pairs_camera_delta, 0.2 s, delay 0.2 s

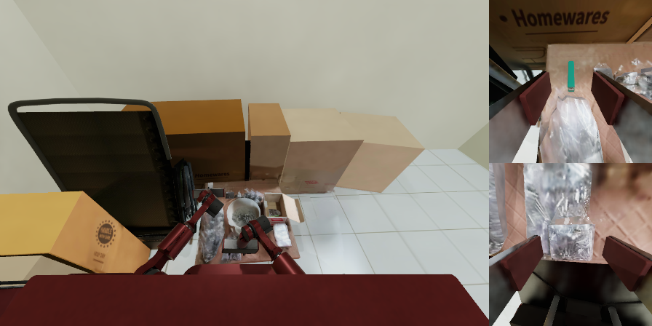R -39 452 840, -17 65 74, 98 10 14, 68. L -188 170 984, -5 10 99, 100 -4 5, 46. Base. Camera 949, 0 -71 -70

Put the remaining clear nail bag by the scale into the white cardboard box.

R: position x=-3 y=+4 z=+1 rotation rx=+0.0 ry=-0.6 rz=-0.6 grip=-1 | L: rotation rx=+0.1 ry=+0.0 rz=+0.0 grip=-1 | base forward=+0 left=+0 turn_left=+0.0
